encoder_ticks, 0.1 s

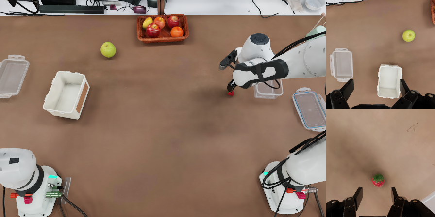R joints 10 9 10 -142 -2 150 -24, 440 -373 80, -2 1 -100, 72 -69 -2, 59. L joints 2 1 -7 -89 1 95 2, 583 506 465, 5 1 -100, -10 -99 -1, 88. Camera -156 -3 1145, 41 -1 -91, -1 -100 0
2159,2152,2160,431,2025,3758,1773,59,2066,2064,1969,1034,2061,3126,2066,88

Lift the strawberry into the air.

2161,2167,2159,425,2001,3787,1764,60,2066,2064,1969,1034,2061,3126,2066,88
